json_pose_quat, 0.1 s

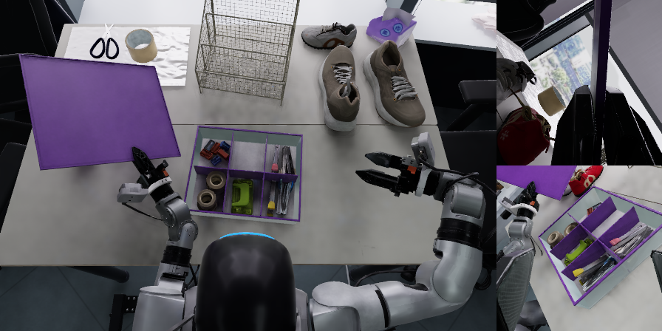R 286 -240 230, 42 87 -27, 69 -49 -53, 77. L 347 265 151, 78 58 24, 11 -51 85, 4. Camera -2 7 851, 41 -1 -91, 1 -100 1
{"right": {"position": [0.286, -0.240, 0.230], "rotation": [0.457, -0.768, -0.211, -0.397], "gripper": 0.077}, "left": {"position": [0.347, 0.265, 0.151], "rotation": [0.173, 0.402, 0.465, 0.770], "gripper": 0.004}}

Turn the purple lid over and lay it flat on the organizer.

{"right": {"rotation": [0.458, -0.768, -0.210, -0.396], "gripper": 0.078}, "left": {"position": [0.337, 0.251, 0.156], "rotation": [0.109, 0.419, 0.397, 0.809], "gripper": 0.000}}
